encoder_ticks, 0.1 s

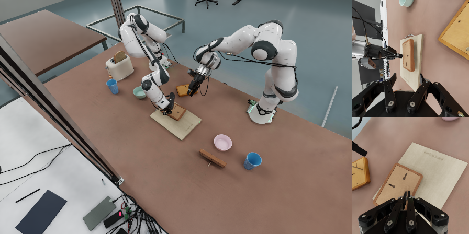R joints 4 49 46 -99 -13 128 -70, 409 -32 61, -33 20 -92, 84 52 -19, 8. L joints -45 24 -42 -129 83 113 -53, 224 16 124, 79 -4 -61, -61 0 -79, 75. Camera 1017 493 1056, -48 -37 -80, -60 80 -1
2088,2603,2569,920,1896,3507,1256,8,1534,2318,1569,576,2991,3328,1443,75

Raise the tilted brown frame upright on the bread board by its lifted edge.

2094,2700,2578,1065,1948,3356,1218,0,1534,2318,1569,576,2991,3328,1443,74
